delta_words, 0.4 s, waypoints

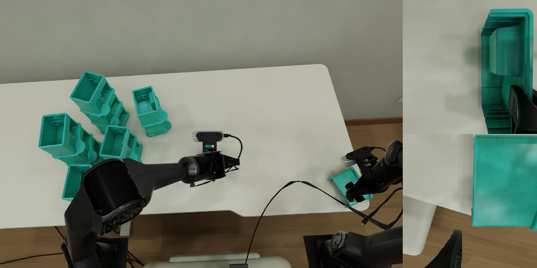R 454 768 147, 6 98 -17, 91 2 41, 98. L 3 779 247, 0 94 34, 100 0 0, 2. Camera 852, -4 91 40, 100 4 0

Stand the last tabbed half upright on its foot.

R right 5 down 50 near 7 tipaway 1 cw 1 tipright 1 open 1 L down 7 tipaway 0 close 2
